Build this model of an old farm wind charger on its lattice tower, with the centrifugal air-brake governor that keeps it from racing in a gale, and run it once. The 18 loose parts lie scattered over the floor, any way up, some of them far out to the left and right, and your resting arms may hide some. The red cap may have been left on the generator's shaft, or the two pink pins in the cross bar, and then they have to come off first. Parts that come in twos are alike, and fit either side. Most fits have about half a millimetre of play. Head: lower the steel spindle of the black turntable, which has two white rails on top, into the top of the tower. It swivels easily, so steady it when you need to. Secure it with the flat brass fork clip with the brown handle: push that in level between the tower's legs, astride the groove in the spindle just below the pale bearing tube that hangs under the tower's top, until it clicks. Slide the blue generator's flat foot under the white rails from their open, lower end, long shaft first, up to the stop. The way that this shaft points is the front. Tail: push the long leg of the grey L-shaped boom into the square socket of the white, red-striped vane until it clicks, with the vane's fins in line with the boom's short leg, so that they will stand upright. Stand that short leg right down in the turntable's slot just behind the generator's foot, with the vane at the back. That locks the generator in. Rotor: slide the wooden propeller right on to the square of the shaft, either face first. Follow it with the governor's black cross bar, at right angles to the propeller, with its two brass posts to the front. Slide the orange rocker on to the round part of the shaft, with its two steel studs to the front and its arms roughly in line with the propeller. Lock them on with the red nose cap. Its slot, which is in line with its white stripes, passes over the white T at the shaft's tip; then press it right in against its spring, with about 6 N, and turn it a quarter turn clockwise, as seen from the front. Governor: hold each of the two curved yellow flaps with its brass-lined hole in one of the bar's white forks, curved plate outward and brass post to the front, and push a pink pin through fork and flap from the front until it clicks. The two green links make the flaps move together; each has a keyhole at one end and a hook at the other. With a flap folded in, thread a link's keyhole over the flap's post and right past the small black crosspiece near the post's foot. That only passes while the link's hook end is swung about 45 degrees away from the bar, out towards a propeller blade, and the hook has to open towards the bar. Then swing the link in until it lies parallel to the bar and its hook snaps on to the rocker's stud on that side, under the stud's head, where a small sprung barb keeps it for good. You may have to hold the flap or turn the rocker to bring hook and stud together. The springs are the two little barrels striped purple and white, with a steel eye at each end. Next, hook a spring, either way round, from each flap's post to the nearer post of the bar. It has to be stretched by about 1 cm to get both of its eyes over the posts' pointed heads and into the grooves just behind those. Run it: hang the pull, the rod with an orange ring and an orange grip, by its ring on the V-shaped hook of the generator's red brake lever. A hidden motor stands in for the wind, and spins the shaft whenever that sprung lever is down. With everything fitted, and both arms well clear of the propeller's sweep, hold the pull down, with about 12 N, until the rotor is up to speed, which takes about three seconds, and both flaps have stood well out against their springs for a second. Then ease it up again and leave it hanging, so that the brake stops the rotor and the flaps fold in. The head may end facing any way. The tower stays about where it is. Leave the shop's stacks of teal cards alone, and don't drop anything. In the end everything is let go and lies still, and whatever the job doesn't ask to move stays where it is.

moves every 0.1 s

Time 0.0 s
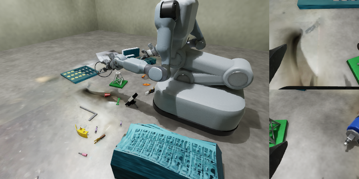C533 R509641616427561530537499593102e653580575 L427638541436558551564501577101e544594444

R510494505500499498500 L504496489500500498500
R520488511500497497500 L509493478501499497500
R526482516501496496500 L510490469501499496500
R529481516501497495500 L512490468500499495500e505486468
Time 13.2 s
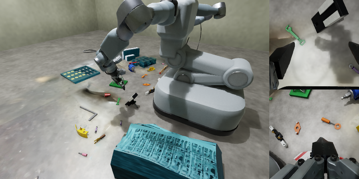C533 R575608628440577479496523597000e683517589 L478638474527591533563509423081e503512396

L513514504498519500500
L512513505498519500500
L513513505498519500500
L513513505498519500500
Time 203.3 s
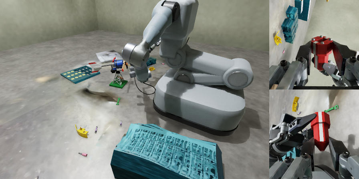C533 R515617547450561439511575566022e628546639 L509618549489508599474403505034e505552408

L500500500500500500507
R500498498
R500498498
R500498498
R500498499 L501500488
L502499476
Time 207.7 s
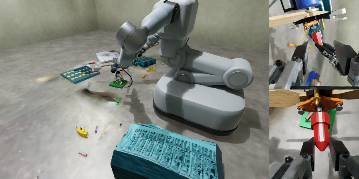C533 R500626575443582503507501600022e603552641 L486612545501535594509407535038e500533402

R501503501502501501490
R501502501
R502502499
R499501500
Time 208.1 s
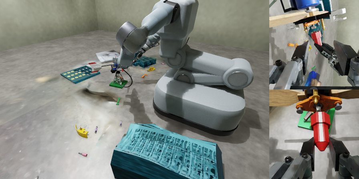C533 R500627575443582505508500600022e603553641 L486612545501535594509407535038e500533402

R497501500
R496501500e492495503
R496500500e492493504
R496500501
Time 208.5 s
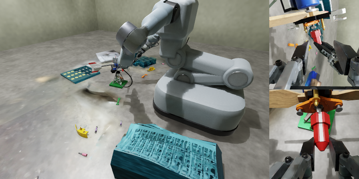C533 R499627575443582505508500600022e601552641 L486612545501535594509407535038e500533402

R497501501
R498501500
R498500500
R497500500
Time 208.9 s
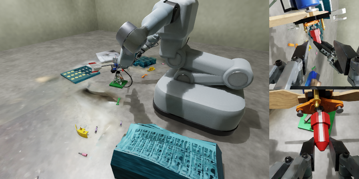C533 R498628575443582504508500600022e600552641 L486612545501535594509407535038e500533402

R497500501e494495503
R497500501e493494503
R497500501
R496501500
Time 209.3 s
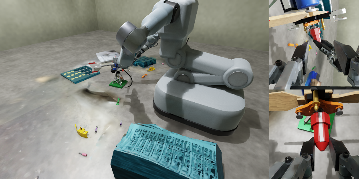C533 R497628575443582505508500600022e598551642 L486612545501535594509407535038e500533402

R496501500
R496501501
R495501501
R495501501
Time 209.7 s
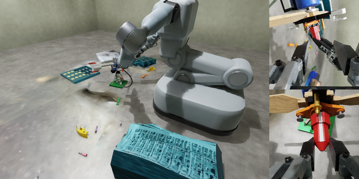C533 R496628575443582504508500600022e597551642 L486612545501535594509407535038e500533402

R496501501
R496500501e494495502
R495500501e493494502
R495499501
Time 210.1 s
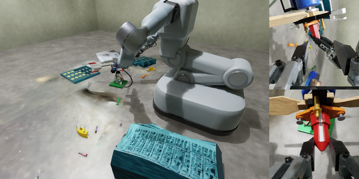C533 R494628575443582504508500600022e594550642 L486612545501535594509407535038e500533402

R495499501
R496499501
R496499501
R496499502
R500500500
hold
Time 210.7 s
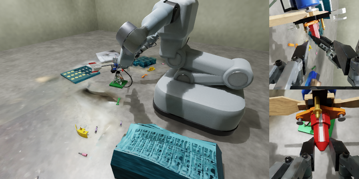C533 R494628575443582504508500600022e594550642 L486612545501535594509407535038e500533402

hold
hold
hold
R499500500496501500490
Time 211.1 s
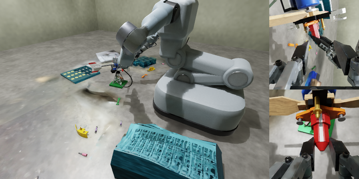C533 R494628575443582504508501600022e595550642 L486612545501535594509407535038e500533402

R499500500491501500490
R499500501487503501490
R499500504484504501490
R499500504483504501490
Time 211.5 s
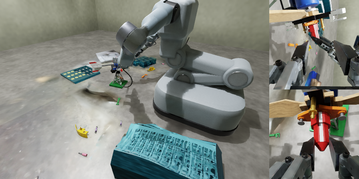C533 R494628574443581490510519598022e601546644 L486612545501535594509407535038e500533402

R499500504483505501490
R499500504483505502490
R499500504483504502490
R499500504483504501490
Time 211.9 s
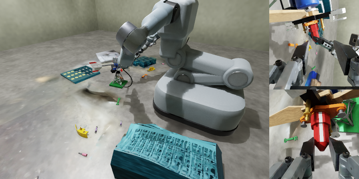C533 R494627573440574470514547587022e610542645 L486612545501535594509407535038e500533402

R499500504483504501490
R499500504483504501490
R499500504483505501490
R499500504483505501490e512505496
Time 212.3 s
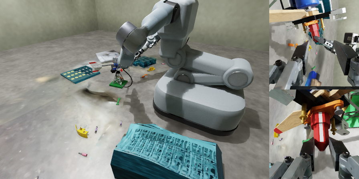C533 R494627573437563455518568571022e615541644 L486612545501535594509407535038e500533402

R499501504483504502490e511507495
R500501503483504502490
R500501503483504501490
R499500503482504501490
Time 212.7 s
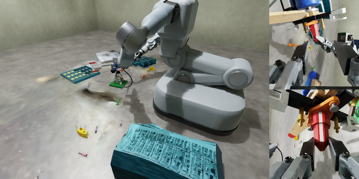C533 R494626574433549444519584550022e618544643 L486612545501535594509407535038e500533402

R499500502482504501490
R499500501482504501490
R499500501483503501490
R499500501483503501490
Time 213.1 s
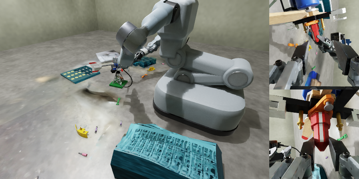C533 R494626574430532436520595525022e617549641 L486612545501535594509407535038e500533402

R499500501482504501490
R499500501482504501490
R499500501482504501490
R499500501486503501490
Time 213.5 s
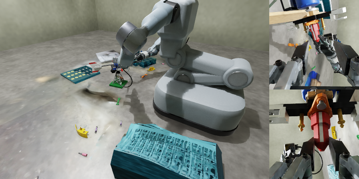C533 R494625574426514434519598499022e615554638 L486612545501535594509407535038e500533402

R499501501489503501490
R501501501494502501490
R502501501
hold
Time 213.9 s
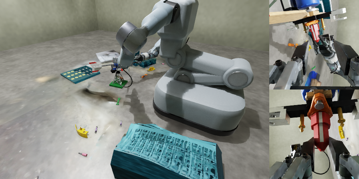C533 R494625574425508435518598491022e615557637 L486612545501535594509407535038e500533402

hold
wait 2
R501500500500500500514
R501500500500500500512
R501500500500500500510
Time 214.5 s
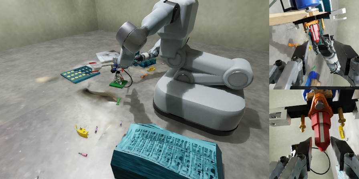C533 R494625574424508435518598491031e615557637 L486612545501535594509407535038e500533402

hold
hold
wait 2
R510499509 L496504488498499502500
R520498517 L491508477495498503500
